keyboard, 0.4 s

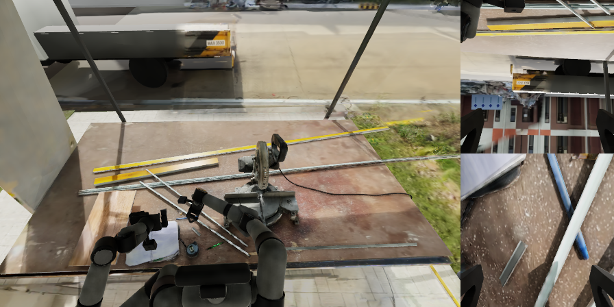R -226 1101 529, -33 93 -18, 22 26 94, 81. L -321 769 385, -5 60 80, -100 3 -9, 89. Camera 1187, -1 73 68, 100 1 0

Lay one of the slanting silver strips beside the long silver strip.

R> a19 f4 w19 i11 e12 j3
